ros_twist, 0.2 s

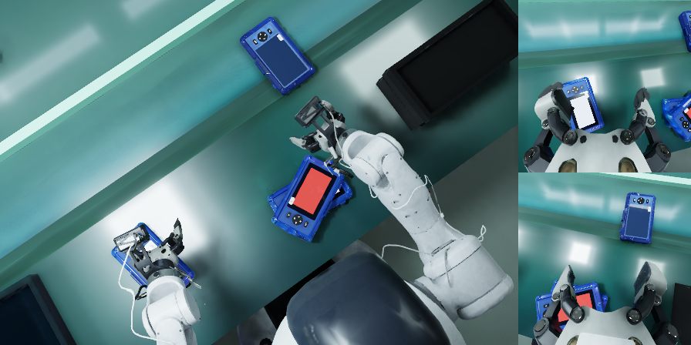R 443 -239 174, 74 18 -65, 21 -98 -3, 111. L 429 220 194, 73 -16 -66, -13 -99 9, 112. Camera 262 29 1445, 11 -8 -99, -57 -82 0

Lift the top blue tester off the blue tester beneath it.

right_twist: {linear: {x: -0.046, y: -0.017, z: -0.025}, angular: {x: 0.12, y: 0.35, z: 0.24}}
right_gripper: {position: 0.093}
left_twist: {linear: {x: -0.093, y: -0.109, z: -0.036}, angular: {x: -0.37, y: 0.42, z: 0.13}}
left_gripper: {position: 0.093}
